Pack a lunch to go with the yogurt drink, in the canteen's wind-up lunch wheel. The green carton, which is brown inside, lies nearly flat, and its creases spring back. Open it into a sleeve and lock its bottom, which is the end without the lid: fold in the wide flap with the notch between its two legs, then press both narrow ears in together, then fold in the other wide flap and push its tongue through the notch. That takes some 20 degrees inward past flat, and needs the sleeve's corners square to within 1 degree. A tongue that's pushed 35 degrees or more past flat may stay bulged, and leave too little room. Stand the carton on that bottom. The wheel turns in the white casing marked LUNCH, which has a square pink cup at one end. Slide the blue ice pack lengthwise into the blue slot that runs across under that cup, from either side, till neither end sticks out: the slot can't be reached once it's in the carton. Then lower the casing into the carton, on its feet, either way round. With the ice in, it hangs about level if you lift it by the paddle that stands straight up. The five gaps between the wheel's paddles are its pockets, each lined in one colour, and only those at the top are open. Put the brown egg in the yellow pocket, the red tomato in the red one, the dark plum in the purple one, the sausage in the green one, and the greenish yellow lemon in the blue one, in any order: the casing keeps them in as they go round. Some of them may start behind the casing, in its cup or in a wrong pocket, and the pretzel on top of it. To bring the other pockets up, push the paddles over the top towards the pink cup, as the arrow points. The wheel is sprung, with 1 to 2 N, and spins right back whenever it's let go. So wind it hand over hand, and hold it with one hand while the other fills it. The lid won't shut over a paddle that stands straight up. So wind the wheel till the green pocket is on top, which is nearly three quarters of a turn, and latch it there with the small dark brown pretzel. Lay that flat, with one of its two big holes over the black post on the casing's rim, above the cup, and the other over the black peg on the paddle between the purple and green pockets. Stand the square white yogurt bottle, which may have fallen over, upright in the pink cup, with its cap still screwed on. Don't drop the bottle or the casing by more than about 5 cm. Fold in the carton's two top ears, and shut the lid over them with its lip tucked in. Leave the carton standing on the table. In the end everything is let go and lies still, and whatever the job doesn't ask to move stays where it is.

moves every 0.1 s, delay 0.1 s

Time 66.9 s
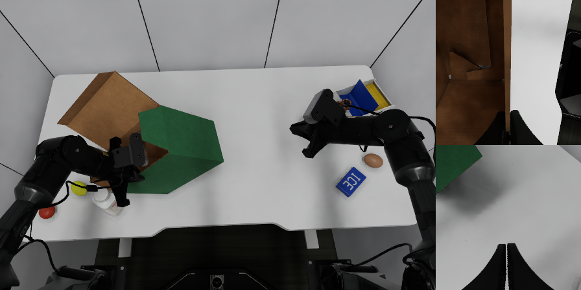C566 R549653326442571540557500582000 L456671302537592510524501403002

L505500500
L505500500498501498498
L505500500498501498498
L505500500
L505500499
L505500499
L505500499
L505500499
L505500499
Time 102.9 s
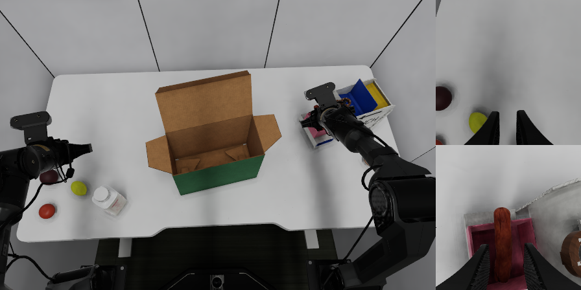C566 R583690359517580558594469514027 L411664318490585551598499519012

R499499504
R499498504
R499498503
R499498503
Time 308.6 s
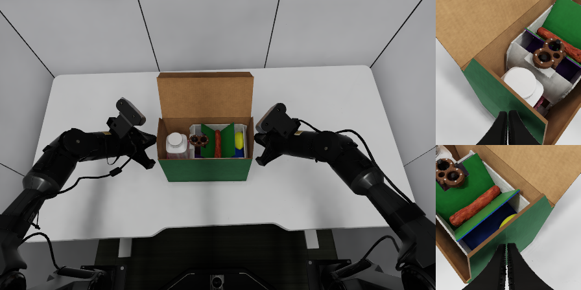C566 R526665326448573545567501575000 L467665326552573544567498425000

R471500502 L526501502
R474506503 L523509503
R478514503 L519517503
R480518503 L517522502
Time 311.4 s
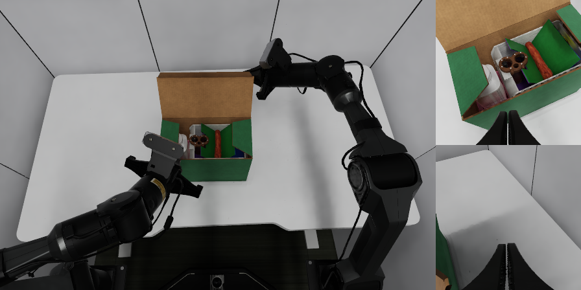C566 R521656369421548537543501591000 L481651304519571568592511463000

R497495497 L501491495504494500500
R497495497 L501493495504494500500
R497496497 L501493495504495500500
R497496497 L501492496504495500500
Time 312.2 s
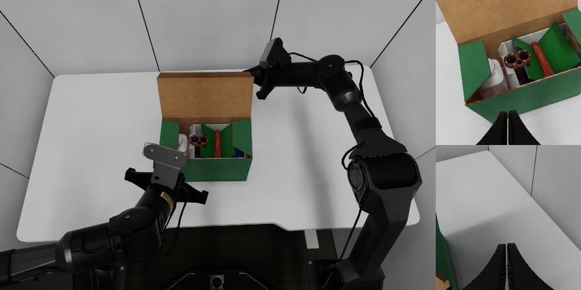C566 R521655368420548536542501591000 L481649300512569571595513472000

R498497498 L501496503503500499500
R499498499 L501496503503500499500
R499498500 L501496503503500500500
L501496503503501500500
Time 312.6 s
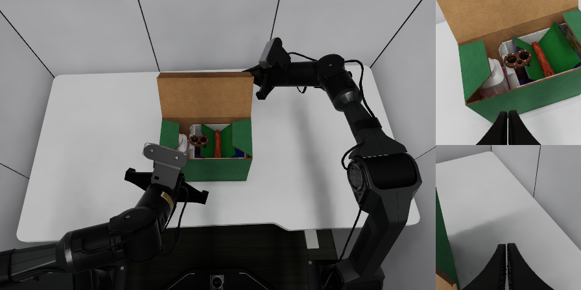C566 R521655368420548536541501591000 L481649300512569571595512472000

L501496503503501500500
L501496503503501500500
L501496503503501500500
L501496503503501500500
L501496502
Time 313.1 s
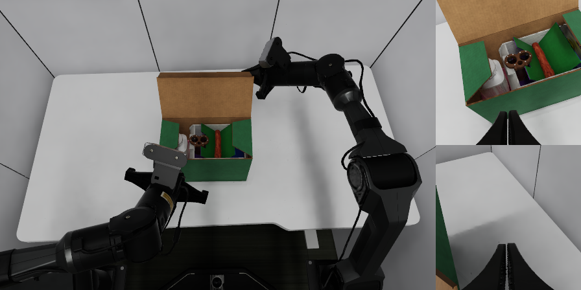C566 R521655368420548536541500591000 L481649301512569572595513472000

L501498501
hold
hold
hold
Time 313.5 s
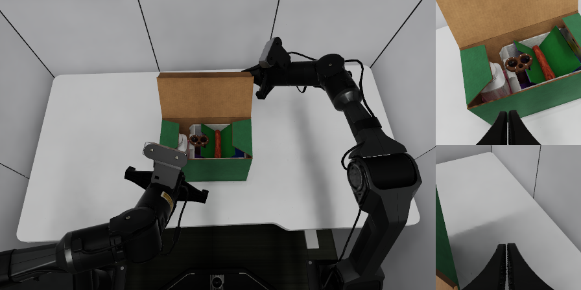C566 R521655368420548536541500591000 L482648301512568572595514472000

R500493487
R500486474
R500482467
R497482463
R495484461
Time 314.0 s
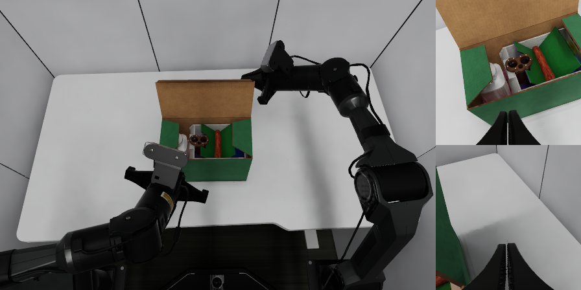C566 R520649359419548535540501592000 L482648301512568573595513472000

R496490472
R498496471
R498498466
R498503458
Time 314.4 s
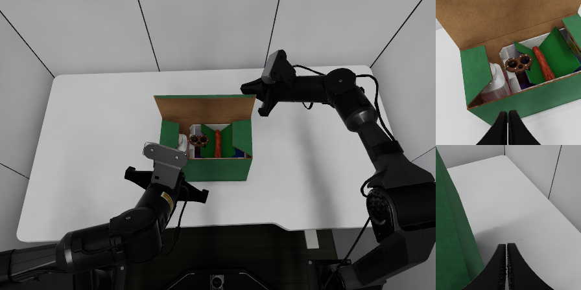C566 R520647348420548536541501591000 L482648301512568573595513472000

R498507456
R499507470
R499512472
R499518468
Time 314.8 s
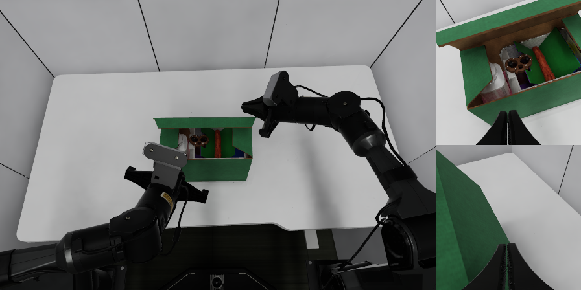C566 R520649337420548536541501591000 L482648301512568573595513472000

R499515474
R499520475
R499525474
R499521478
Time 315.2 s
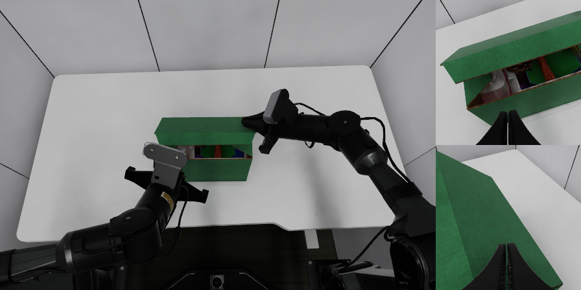C566 R520654329420547537542500591000 L482648301512568573595513472000

R499514485
R497498501498499499500
R495485514496501498500
R496485515496501498500
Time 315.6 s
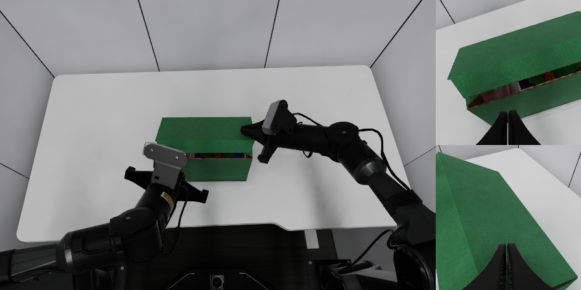C566 R518653329420547537542501591000 L482648301512568573595513472000

R490498520492503496500
R482512524487505495500
R484515521487505495500
R484516525487507494500
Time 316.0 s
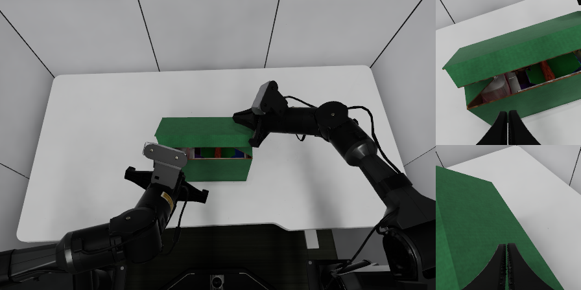C566 R513653335422553533544511589000 L482648301512568573595513472000

R483516530487508493500
R486514527489508494500
R485516528488509494500 L510500508
R483517530488508494500 L521501516
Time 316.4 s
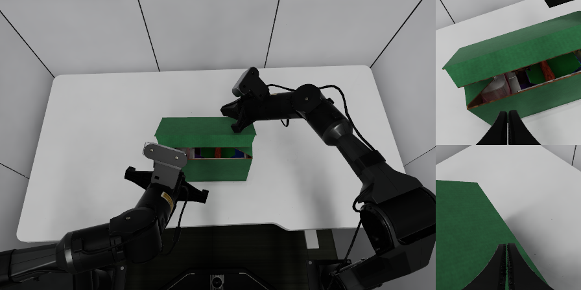C566 R506657343427562530551520583000 L482649301512568573595514472000

R485515524489507495500 L522500517
R486521521487507494500 L525499520
R486525520487507493500 L526499522
R489523517489506494500 L523499519
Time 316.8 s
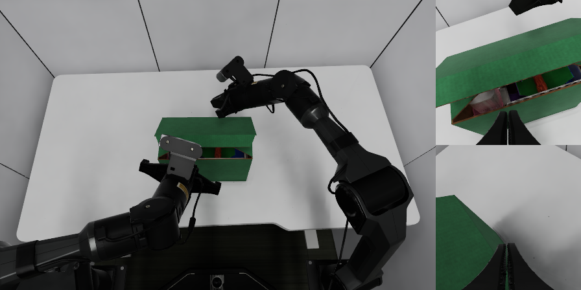C566 R500662351433569526559529575000 L490650307511568572595514472000

R495525510490505495500 L514499512
R500524505492504495500 L506498506
R502523503493504495500 L502498504
R502520502494504496500 L501497503
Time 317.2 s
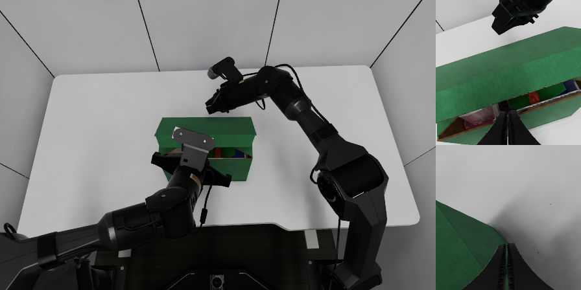C566 R498670353437575521565535568000 L493650310512568573595514472000

R502517502495503497500 L501497503
R501513502497502497500 L501498503
R502511500498502497500 L501498503
R502509498498501497500 L502497503
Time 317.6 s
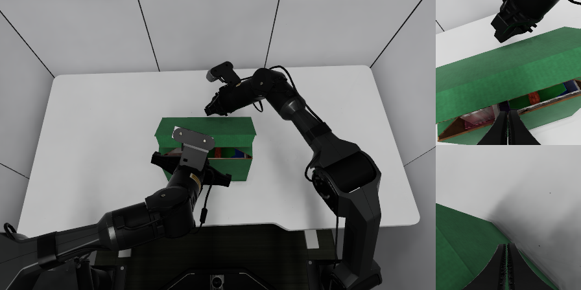C566 R497674353439577519567537564000 L493650310512568573595514472000

R503509496498501497500 L502497502
R503511495498501497500 L501498502
R503510496 L501498502
R504508497 L501498502
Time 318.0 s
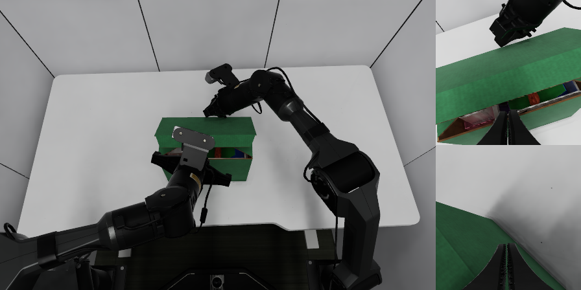C566 R497675352440578517568538562000 L493650310512568573595514472000

R504505500 L501498502
R504505500 L501498502
R504505500 L501498502
R504505500 L501499502
R504505500
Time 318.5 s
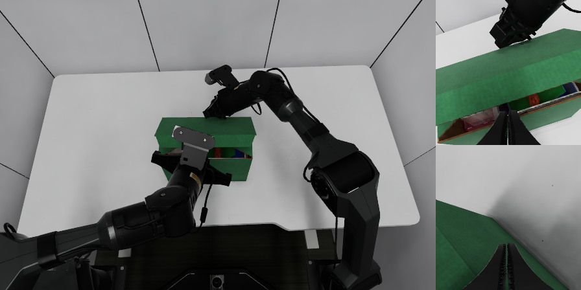C566 R497675352440578517568538562000 L493649310512568573595514472000

R504505500
R504504499
R503504499
R502503499
